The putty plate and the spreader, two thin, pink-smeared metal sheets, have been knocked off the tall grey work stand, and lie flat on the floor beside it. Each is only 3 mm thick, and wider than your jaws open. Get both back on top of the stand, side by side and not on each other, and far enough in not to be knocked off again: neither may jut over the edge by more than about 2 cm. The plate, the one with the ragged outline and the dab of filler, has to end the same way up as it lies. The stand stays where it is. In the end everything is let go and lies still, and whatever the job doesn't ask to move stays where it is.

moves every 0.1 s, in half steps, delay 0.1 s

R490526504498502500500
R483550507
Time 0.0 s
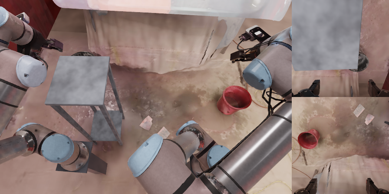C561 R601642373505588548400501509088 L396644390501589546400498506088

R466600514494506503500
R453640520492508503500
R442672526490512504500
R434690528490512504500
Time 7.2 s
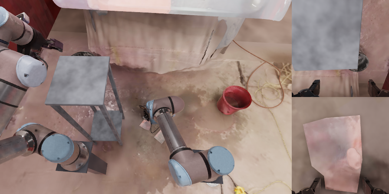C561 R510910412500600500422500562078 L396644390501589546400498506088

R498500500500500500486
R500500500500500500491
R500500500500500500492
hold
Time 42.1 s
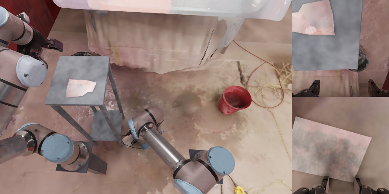C561 R480909355500600500564500576050 L396644390501589546400498506088

R490486514498514502500
R484482527496528503500
R476484547495544505500
R468488560493558507500
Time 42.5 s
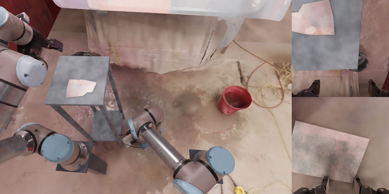C561 R479908356499600499570501572050 L396644390501589546400498506088

R465496565493562509500
R465502565493560509500
R474508551495546507500
R484512535497532505500
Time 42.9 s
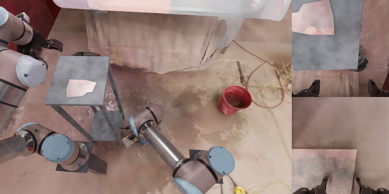C561 R474907364495600498585506552050 L396644390501589546400498506088

R493514517498520502500
R497512509498510500500
R501510504
R502506502
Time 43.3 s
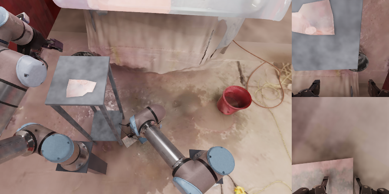C561 R473908366494600497589507546050 L396644390501589546400498506088

R502504500
R502504500
R502504500
R502504500
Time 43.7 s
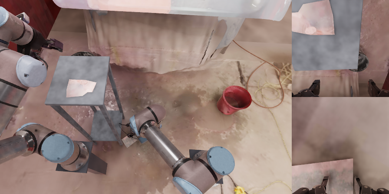C561 R473909366494600497589507545050 L396644390501589546400498506088

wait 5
R495498497
R491498495500498500500
R487498494
R484498491
